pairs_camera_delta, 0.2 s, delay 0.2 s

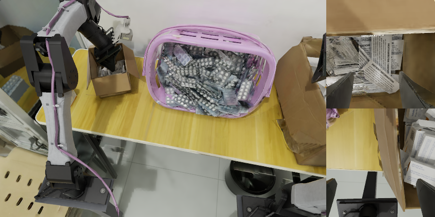R 423 -73 527, 8 9 99, 99 12 -9, 87. L -195 -173 826, 50 47 73, 21 75 -63, 50. Camera 716, 0 -54 -84

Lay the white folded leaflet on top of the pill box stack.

R: position x=+0 y=+0 z=+0 rotation rx=+0.1 ry=+0.0 rz=+0.0 | L: position x=+4 y=+18 z=+18 rotation rx=-1.7 ry=+0.8 rz=+0.0 grip=-1
